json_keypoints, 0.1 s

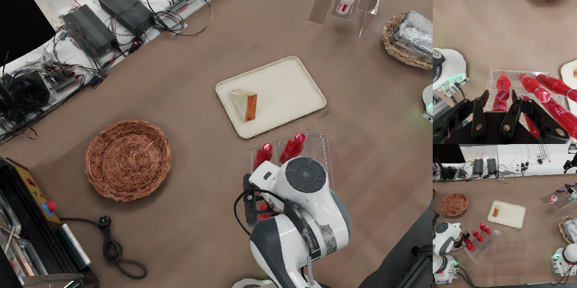R 149 -211 180, -1 0 -100, 76 -65 -1, 57. Camera 147 10 1018, 28 -26 -92, -66 -75 0
{"arm": {"points": [150.4, -211.2, 299.6, 119.6, -185.8, 180.0, 178.3, -235.7, 179.1]}}

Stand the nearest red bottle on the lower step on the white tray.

{"arm": {"points": [156.8, -211.0, 297.5, 127.6, -185.7, 177.5, 185.3, -237.5, 177.6]}}
